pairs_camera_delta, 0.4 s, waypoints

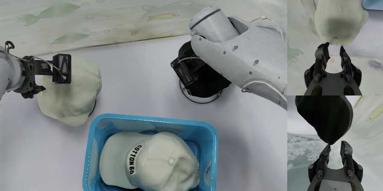R 189 -129 1083, 18 -3 98, -55 -83 8, 32. L -261 -40 1076, 21 3 98, 2 100 -4, 32. Camera 1269, 0 -26 -96

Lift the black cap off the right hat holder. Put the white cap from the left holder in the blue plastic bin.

R: position x=-1 y=+3 z=+4 rotation rx=-0.4 ry=+0.2 rz=+0.1 grip=-32 | L: position x=+2 y=+0 z=+4 rotation rx=+0.0 ry=+0.0 rz=+0.1 grip=-32
